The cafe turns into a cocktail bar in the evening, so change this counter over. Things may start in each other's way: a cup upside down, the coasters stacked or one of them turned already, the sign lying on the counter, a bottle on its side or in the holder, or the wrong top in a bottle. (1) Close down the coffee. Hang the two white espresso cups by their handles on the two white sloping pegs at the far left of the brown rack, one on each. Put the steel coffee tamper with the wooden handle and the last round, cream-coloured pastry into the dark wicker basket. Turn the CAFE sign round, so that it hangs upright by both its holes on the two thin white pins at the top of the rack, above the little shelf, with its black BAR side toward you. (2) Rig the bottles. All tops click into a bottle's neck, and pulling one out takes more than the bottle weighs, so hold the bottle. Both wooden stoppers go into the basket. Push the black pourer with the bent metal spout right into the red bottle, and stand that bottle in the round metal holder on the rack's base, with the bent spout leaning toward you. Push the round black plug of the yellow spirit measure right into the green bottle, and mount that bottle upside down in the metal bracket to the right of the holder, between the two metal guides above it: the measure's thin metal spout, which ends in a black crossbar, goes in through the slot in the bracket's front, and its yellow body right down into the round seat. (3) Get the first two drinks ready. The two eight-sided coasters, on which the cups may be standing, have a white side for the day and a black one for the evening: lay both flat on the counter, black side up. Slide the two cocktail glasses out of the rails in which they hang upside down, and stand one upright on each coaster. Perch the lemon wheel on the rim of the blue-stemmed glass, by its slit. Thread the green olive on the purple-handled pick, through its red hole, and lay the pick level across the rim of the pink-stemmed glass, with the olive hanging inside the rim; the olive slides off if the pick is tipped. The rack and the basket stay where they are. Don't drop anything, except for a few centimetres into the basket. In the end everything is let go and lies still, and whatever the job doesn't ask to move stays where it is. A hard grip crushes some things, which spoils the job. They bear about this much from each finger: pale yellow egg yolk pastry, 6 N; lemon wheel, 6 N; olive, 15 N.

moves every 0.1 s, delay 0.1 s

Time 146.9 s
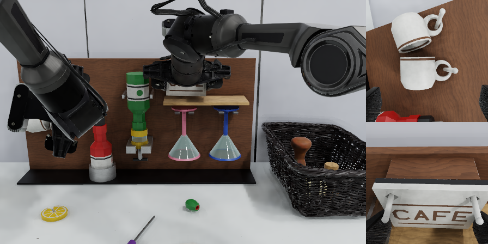C517 R502539444500550586600500500084 L442548430464522590519407531096

R500500500500500500489
R499500500500500500489
R499499492
R498498485
R498496475
R499494469
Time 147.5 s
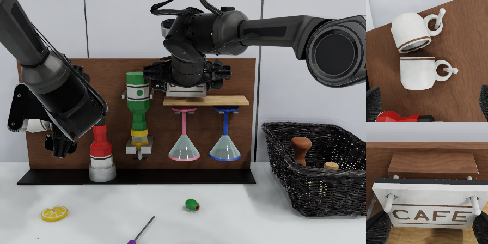C517 R502539442500551586600499500084 L442548430464522590519407531096

R500492470501499501490
R500490473501498500490
R501484490504492496490
R503478504506486492490
